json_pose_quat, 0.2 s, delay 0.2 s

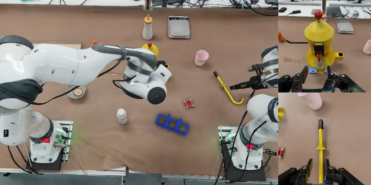R 295 -513 62, 19 55 -82, 41 -80 -44, 33. L 280 -17 226, 71 5 -70, 7 -100 -1, 46. Camera -285 17 1158, 44 2 -90, 3 -100 -1
{"right": {"position": [0.295, -0.513, 0.062], "rotation": [0.262, -0.936, -0.177, -0.152], "gripper": 0.033}, "left": {"position": [0.280, -0.017, 0.226], "rotation": [0.016, -0.922, -0.029, -0.386], "gripper": 0.046}}

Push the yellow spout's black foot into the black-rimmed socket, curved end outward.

{"right": {"position": [0.309, -0.493, 0.035], "rotation": [0.274, -0.930, -0.184, -0.159], "gripper": 0.034}}
